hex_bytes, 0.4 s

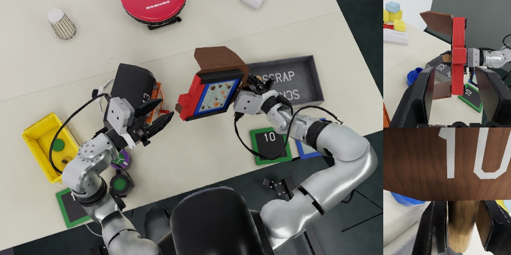R 131 813 328, -55 34 76, 30 -77 56, 22. L -60 676 205, 79 12 60, 60 -32 -73, 41. Camera 955, 0 97 24, 100 0 0

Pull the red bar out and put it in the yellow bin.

800800800800800800FFF80183B83C7D48227F5821
